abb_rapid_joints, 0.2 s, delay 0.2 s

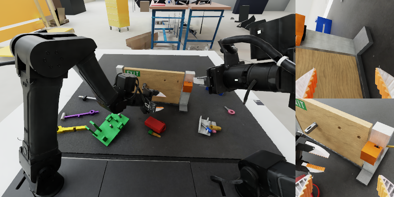R joints 29 37 42 -36 0 -1, 236 -174 271, 79 36 -50, 42 -91 1, 60. L joints -32 117 43 51 38 84, 323 -58 92, 25 -92 -30, -42 17 -89, 52. Camera -123 -2 487, 76 2 -65, 2 -100 0
T_ROB_R: MoveAbsJ [29.0,37.5,42.5,-35.6,-0.2,-0.9], vmax, fine, tool0;
T_ROB_R: g_MoveTo 59.8;
T_ROB_L: MoveAbsJ [-32.5,116.5,43.3,50.9,38.4,84.0], vmax, fine, tool0;
T_ROB_L: g_MoveTo 51.5;

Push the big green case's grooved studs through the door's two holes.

T_ROB_R: g_MoveTo 60.1;
T_ROB_L: MoveAbsJ [-36.4,86.5,34.9,8.2,5.4,61.4], vmax, fine, tool0;
T_ROB_L: g_MoveTo 51.3;
